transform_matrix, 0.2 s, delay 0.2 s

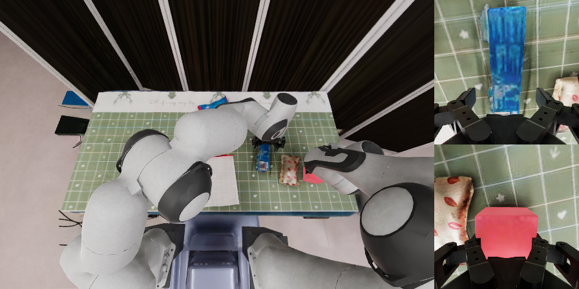R 340 -482 49, -1 0 -100, -18 -98 0, 56. L 453 -248 65, -19 -2 -98, -9 -100 4, 85. Camera 153 -18 855, 37 1 -93, 4 -100 0
right matrix: 0.984 -0.177 -0.009 0.340 -0.177 -0.984 -0.002 -0.482 -0.009 0.004 -1.000 0.049; gripper: 0.056
left matrix: 0.978 -0.085 -0.189 0.453 -0.091 -0.996 -0.024 -0.248 -0.186 0.040 -0.982 0.065; gripper: 0.085

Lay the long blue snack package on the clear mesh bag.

right matrix: 0.988 -0.152 -0.002 0.354 -0.152 -0.988 -0.001 -0.489 -0.002 0.002 -1.000 0.048; gripper: 0.016
left matrix: 0.983 -0.092 -0.157 0.460 -0.090 -0.996 0.017 -0.248 -0.157 -0.002 -0.988 0.052
